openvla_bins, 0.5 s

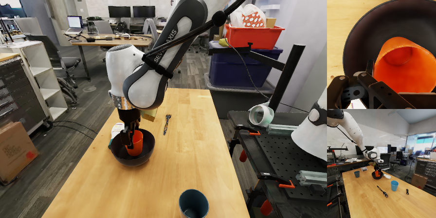R -115 121 616, 1 83 56, -14 55 -82, 77. Camera 507, 0 -84 -54

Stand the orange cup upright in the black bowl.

129 128 128 127 127 128 255
